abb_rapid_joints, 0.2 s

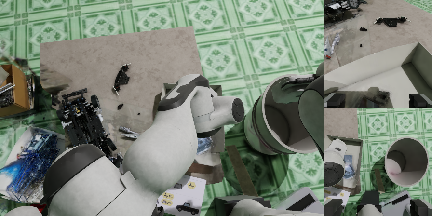R joints -3 -45 -4 -143 -4 99 40, 317 -357 439, 1 -2 -100, 1 -100 2, 78. L joints -65 35 13 -110 29 124 -90, 407 -89 88, 27 51 -82, 88 -47 0, 73. Camera 150 -1 989, 29 -2 -96, -8 -100 0
T_ROB_R: MoveAbsJ [-2.7,-44.6,-3.8,-143.3,-3.6,99.3,39.6], vmax, fine, tool0;
T_ROB_R: g_MoveTo 77.7;
T_ROB_L: MoveAbsJ [-65.1,34.6,13.3,-110.0,29.5,124.3,-90.5], vmax, fine, tool0;
T_ROB_L: g_MoveTo 72.9;

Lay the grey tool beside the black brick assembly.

T_ROB_L: MoveAbsJ [-66.1,36.3,13.5,-109.0,30.5,123.5,-92.3], vmax, fine, tool0;
T_ROB_L: g_MoveTo 72.7;
